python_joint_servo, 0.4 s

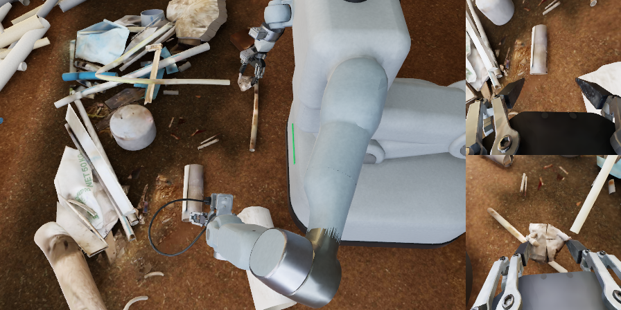R joints -107 65 54 104 -13 -17 -53, 197 -359 124, 36 29 -89, 63 -78 0, 68. L joints -15 -20 109 -102 -25 -4 8, 308 234 164, 22 -50 -84, -97 -6 -21, 97. Camera 226 683 1304, 1 -51 -86, -100 -2 0
right.servo_j([-1.873, 1.143, 0.937, 1.814, -0.224, -0.295, -0.930])
right.gripper.move(0.068)
left.servo_j([-0.267, -0.346, 1.904, -1.788, -0.438, -0.064, 0.135])
left.gripper.move(0.097)

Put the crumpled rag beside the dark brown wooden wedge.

right.servo_j([-1.841, 1.094, 0.990, 1.715, -0.151, -0.277, -0.932])
right.gripper.move(0.028)
left.servo_j([-0.229, -0.452, 1.845, -1.733, -0.534, -0.020, 0.177])
left.gripper.move(0.098)
